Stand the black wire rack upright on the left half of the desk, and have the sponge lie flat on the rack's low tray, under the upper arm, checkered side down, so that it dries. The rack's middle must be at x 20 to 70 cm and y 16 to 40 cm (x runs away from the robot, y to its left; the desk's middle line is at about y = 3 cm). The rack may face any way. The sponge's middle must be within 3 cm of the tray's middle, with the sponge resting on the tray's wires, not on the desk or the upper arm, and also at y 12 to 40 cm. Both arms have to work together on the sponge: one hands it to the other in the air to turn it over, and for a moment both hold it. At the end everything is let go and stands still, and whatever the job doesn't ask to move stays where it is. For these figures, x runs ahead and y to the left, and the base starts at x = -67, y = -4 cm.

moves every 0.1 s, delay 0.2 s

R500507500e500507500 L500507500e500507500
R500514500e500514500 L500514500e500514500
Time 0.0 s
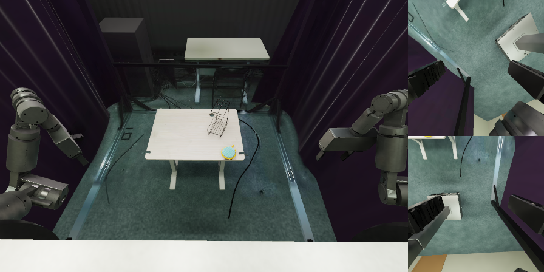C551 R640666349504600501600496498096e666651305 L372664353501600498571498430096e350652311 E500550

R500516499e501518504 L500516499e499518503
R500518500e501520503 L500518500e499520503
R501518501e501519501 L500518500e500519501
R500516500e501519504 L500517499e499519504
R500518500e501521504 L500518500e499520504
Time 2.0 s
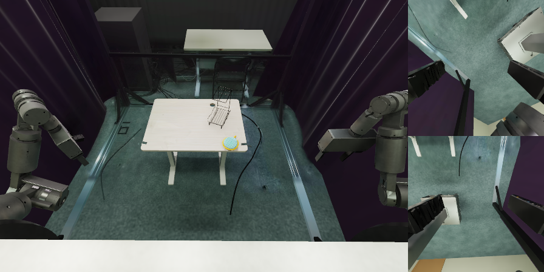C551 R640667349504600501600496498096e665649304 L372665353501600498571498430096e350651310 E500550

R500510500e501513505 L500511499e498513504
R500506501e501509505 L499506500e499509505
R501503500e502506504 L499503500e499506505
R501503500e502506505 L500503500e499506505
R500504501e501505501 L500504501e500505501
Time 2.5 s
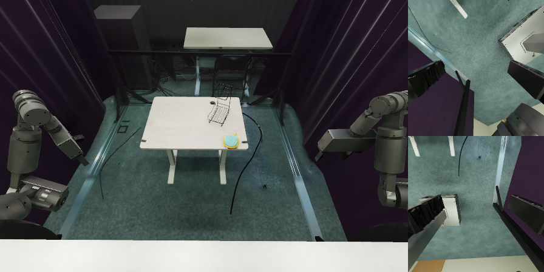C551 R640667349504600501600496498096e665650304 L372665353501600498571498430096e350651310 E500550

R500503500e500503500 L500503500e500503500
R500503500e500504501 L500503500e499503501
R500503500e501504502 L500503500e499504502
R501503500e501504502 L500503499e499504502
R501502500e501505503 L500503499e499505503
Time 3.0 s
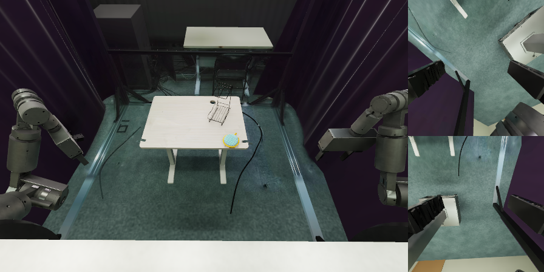C551 R640667349504600501600496498096e665650304 L372665353501600498571498430096e350652311 E500550

R500502500e501505504 L500503500e499505504
R500503500e501505504 L500503500e499505505
R500503500e502506505 L500502500e499506505
R500503500e502506506 L500502500e499506506
R501504501e501506502 L500505501e499506502
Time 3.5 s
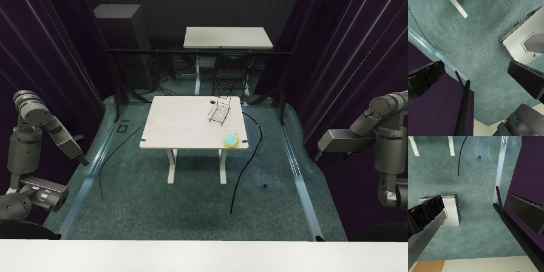C551 R640667349504600501600496498096e665650304 L372665353501600498571498430096e350651310 E500550

R500503500e500503501 L500503500e499503500
R500502500e500503501 Le500503501
Re501502502 Le500502502
Re501502502 Le499502502
Re501502502 Le499502502
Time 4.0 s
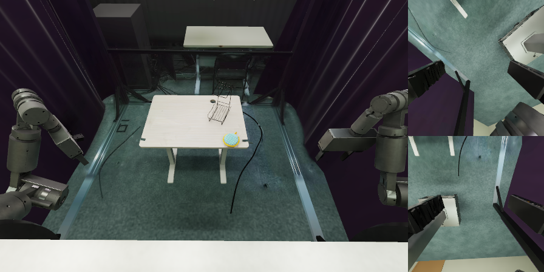C551 R640667349504600501600496498096e665650305 L372665353501600498571498430096e350652312 E500550

Re501502502 Le499502502
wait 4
B505499500
B510499500
B515498500
B519497500
B521497500
B522496500
B522496500
B522496500
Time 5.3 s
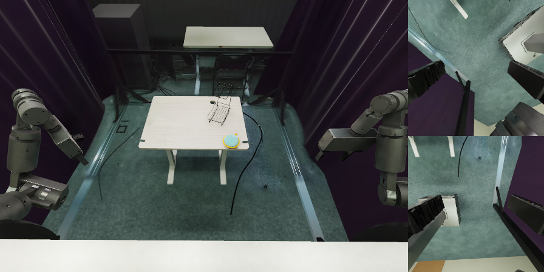C551 R640667349504600501600496498096e665650304 L372665353501600498571498430096e350652311 E500550

B522496500
B522496500
B522496500
B522496500
B522496500
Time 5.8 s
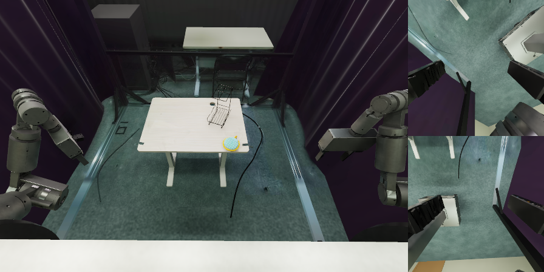C551 R640667349504600501600496498096e665650304 L372665353501600498571498430096e350652311 E500550

B522496500
B522496500
B522496500
B522496500
B522496500
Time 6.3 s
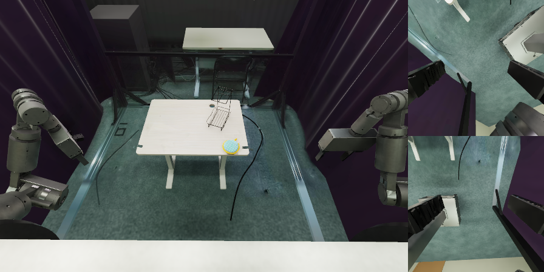C551 R640667349504600501600496498096e665650304 L372665353501600498571498430096e350652311 E500550

B522496500
B521496500
B521497500
B521497500
B522497500
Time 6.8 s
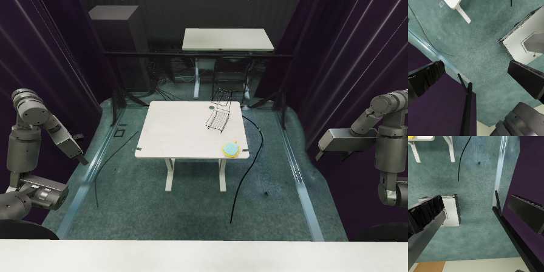C551 R640667349504600501600496498096e665650304 L372665353501600498571498430096e350652311 E500550

B522496500
B522496500
B522496500
B522496500
B522496500
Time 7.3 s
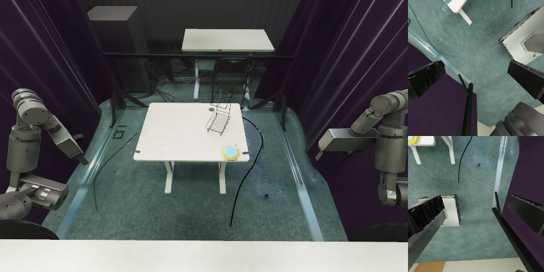C551 R640667349504600501600496498096e665650304 L372665353501600498571498430096e350652311 E500550

B522496500
B522496500
B522496500
B522496500
B522496500
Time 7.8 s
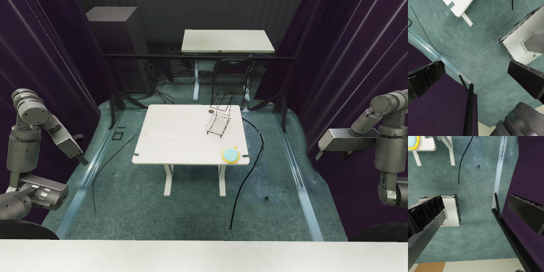C551 R640667349504600501600496498096e665650304 L372665353501600498571498430096e350652311 E500550

B522496500
B522496500
B522496500
B522496500
B522496500
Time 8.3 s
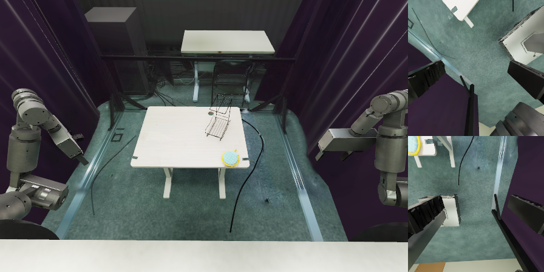C551 R640667349504600501600496498096e665650304 L372665353501600498571498430096e350652311 E500550

B522496500
B521496500
B521496500
B521496500
B522496500
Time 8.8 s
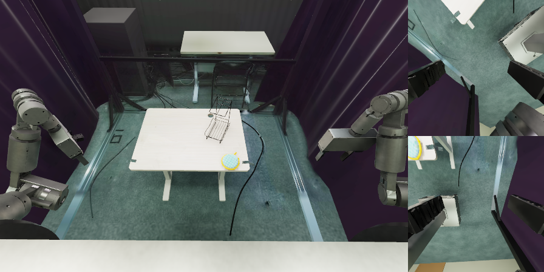C551 R640667349504600501600496498096e665650304 L372665353501600498571498430096e350652311 E500550

B522496500
B522496500
B522496500
B522496500
B522496500
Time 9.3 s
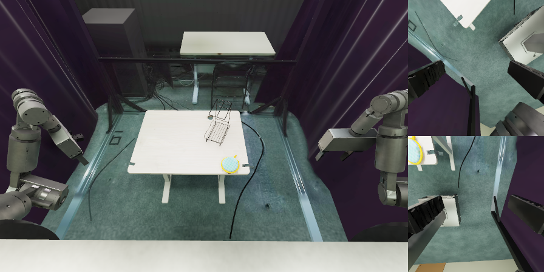C551 R640667349504600501600496498096e665650304 L372665353501600498571498430096e350652311 E500550

B522496500
B522496500
B522496500
B522496500
B522496500
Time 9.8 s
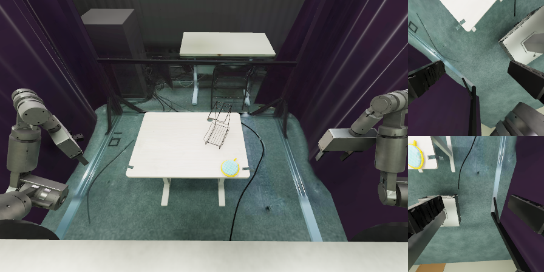C551 R640667349504600501600496498096e665650304 L372665353501600498571498430096e350652311 E500550

B522496500
B522497500
B521497500
B521496500
B521496500
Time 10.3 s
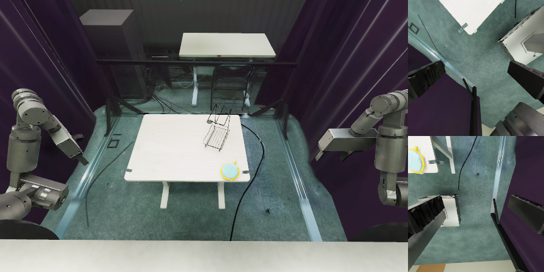C551 R640667349504600501600496498096e666650304 L372665353501600498571498430096e350652311 E500550

B522496500
B522496500
B522496500
B522496500
B522496500
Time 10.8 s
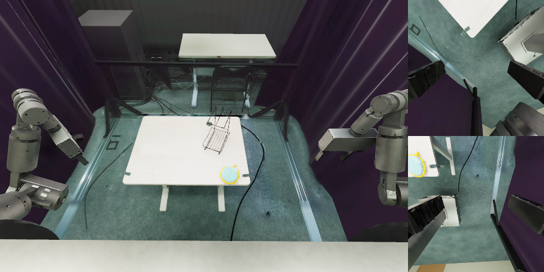C551 R640667349504600501600496498096e665650304 L372665353501600498571498430096e350652311 E500550

B522496500
B522496500
B522496500
B522496500
B522496500
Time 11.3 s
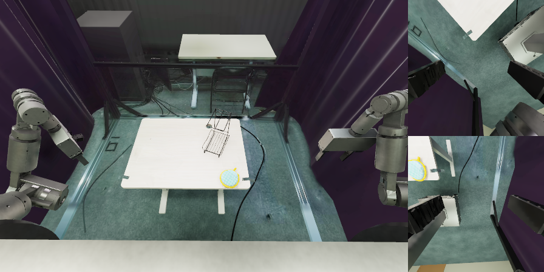C551 R640667349504600501600496498096e665650304 L372665353501600498571498430096e350652311 E500550

B522496500
B522496500
B522496500
B522496500
B522496500
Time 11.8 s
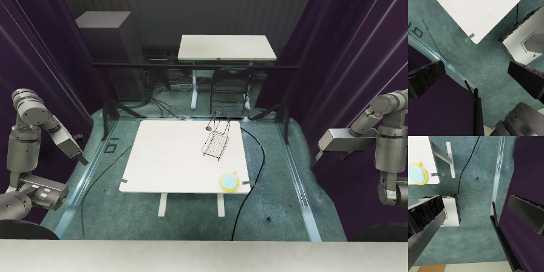C551 R640667349504600501600496498096e665650304 L372665353501600498571498430096e350652311 E500550

B522496500
B522496500
B522496500
B522496500
B521496500
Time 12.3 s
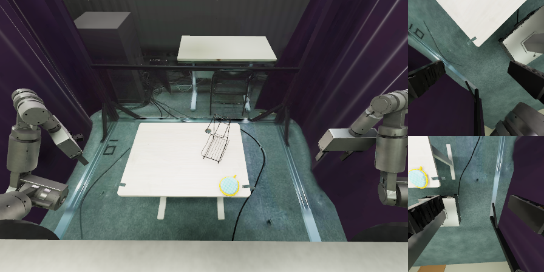C551 R640667349504600501600496498096e665650304 L372665353501600498571498430096e350652311 E500550

B521496500
B521497500
B522497500
B522497500
B522496500
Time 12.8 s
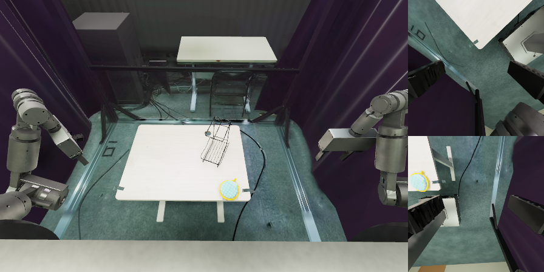C551 R640667349504600501600496498096e665650304 L372665353501600498571498430096e350652311 E500550

B522496500
B522496500
B522496500
B522496500
B522496500
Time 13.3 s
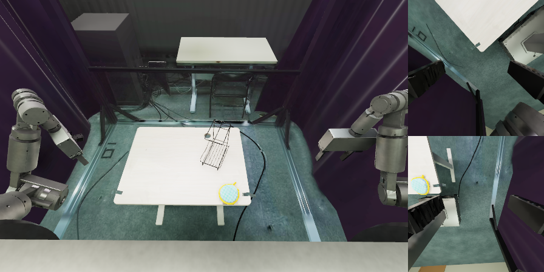C551 R640667349504600501600496498096e665650304 L372665353501600498571498430096e350652311 E500550

B522496500
B522496500
B522496500
B522496500
B522496500
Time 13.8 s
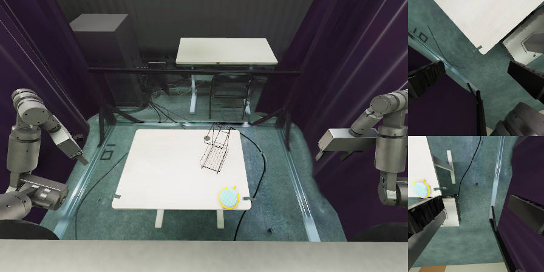C551 R640667349504600501600496498096e665650304 L372665353501600498571498430096e350652311 E500550

B522496500
B522496500
B522496500
B521496500
B521496500
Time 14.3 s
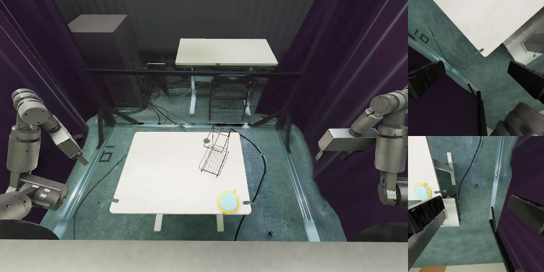C551 R640667349504600501600496498096e665650304 L372665353501600498571498430096e350652311 E500550

B521496500
B522496500
B522496500
B522496500
B522496500
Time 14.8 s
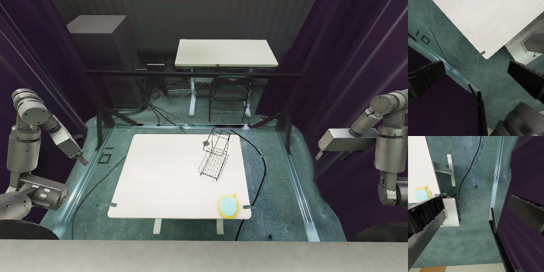C551 R640667349504600501600496498096e665650304 L372665353501600498571498430096e350652311 E500550

B522496500
B522496500
B522496500
B522496500
B517497500
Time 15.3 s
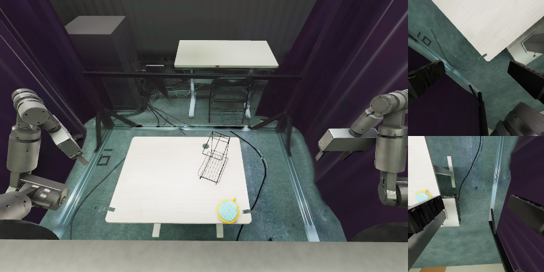C551 R640667349504600501600496498096e665650304 L372665353501600498571498430096e350652311 E500550

B512498500
B507498500
hold
hold
hold
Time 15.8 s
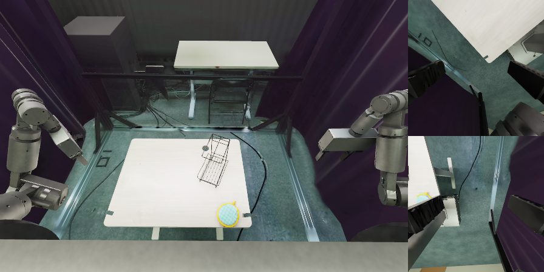C551 R640667349504600501600496498096e665650304 L372665353501600498571498430096e350652311 E500550

hold
L504501501500500499460
L508502502500499499460
L526505506501497496469
L542507510502496493479e513503503
L554509512502495492493e518504503
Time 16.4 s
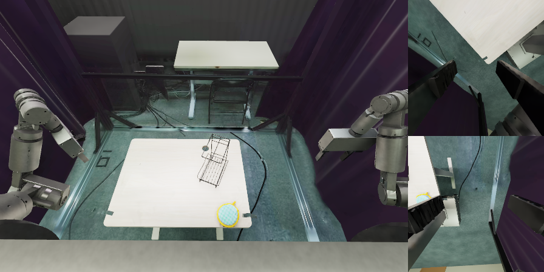C551 R640667349504600501600496498096e665650304 L378666354504600499573496432046e354652312 E500550

L560510514502494492500
L563510514502494491500
L563511514502494490500
L563511514502494490500
L563510513502494491500
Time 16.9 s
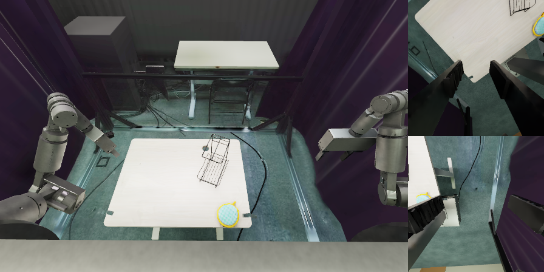C551 R640667349504600501600496498096e665650304 L411671362522597505579486440039e369656312 E500550

L563510514502494491500
L563511514502494491500
L563511513502494491500
L563511513502494490500
L563511513502494490500
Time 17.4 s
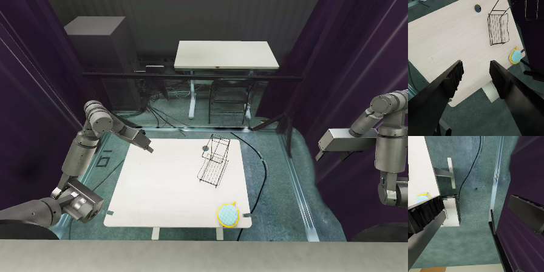C551 R640667349504600501600496498096e665650304 L447677370538592513582473449039e387658308 E500550

L562510513502494491500
L562510513502494491500
L563511513502494491500
L563511513502494491500
L563510513502494491500
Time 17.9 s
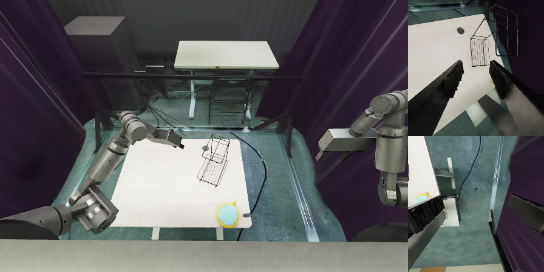C551 R640667349504600501600496498096e665650304 L482682378552582523581460458039e403659303 E500550

L557509511502494492500
L552509510502495492500
L535506506501497495500
L518503502500498498500
L508501501e497498506
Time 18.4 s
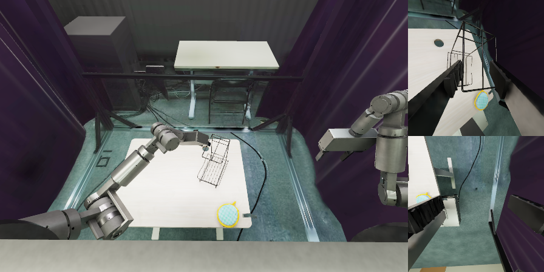C551 R640667349504600501600496498096e665650304 L510686384561573532579449465039e416656300 E500550

L502501500e493500507
L499501501
hold
hold
L502502501
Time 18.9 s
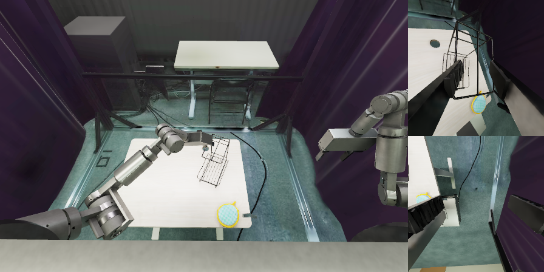C551 R640667349504600501600496498096e665650304 L513687385561572533579449465039e417655301 E500550

L504504502
L510512504
L516519507e503493510
L519521508e505490513
L519523510
L517518507
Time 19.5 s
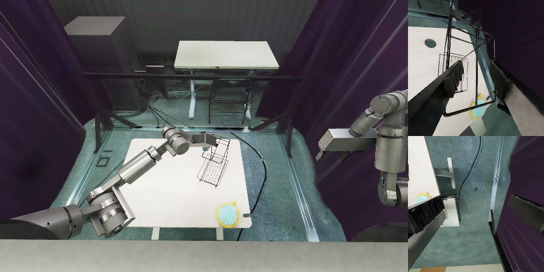C551 R640667349504600501600496498096e665650304 L519694388562572533578449465039e419652303 E500550

L513513505
L507507503
L501502501e495498508
L500501500500501500494e492499508
L499501501500501500494
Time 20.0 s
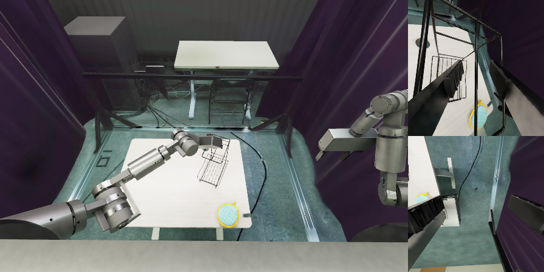C551 R640667349504600501600496498096e665650304 L525700390562572532578448466039e423648306 E500550

L500501500500500500488
L500501500500500500488
L500501500500500500488
L500500500500500500488
L501500500500500500490
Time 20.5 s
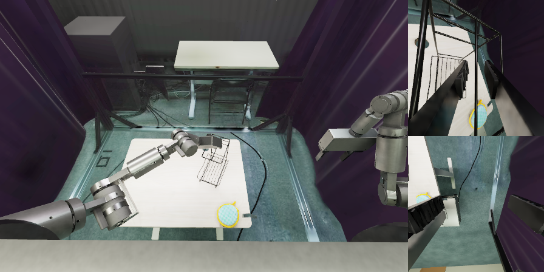C551 R640667349504600501600496498096e665650304 L525700390562572532578449465018e422648308 E500550

L500501500500500500492
L500501500500500500495
hold
hold
hold
